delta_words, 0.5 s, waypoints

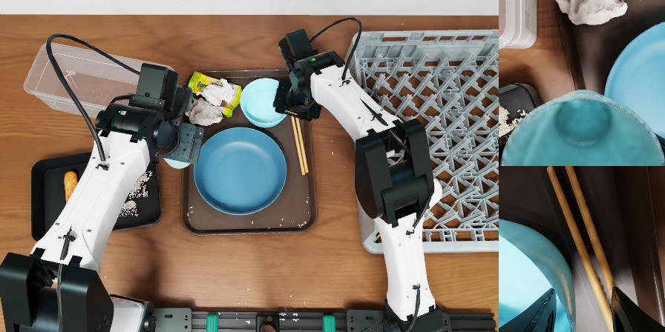R 90 875 447, -13 97 18, 96 17 -23, 36. L -148 748 314, 5 95 32, 98 1 -20, 73. Camera 907, 0 94 33, 100 1 0

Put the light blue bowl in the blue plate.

R left 2 up 7 away 2 tipaway 1 tipleft 1 close 1 L right 0 close 41
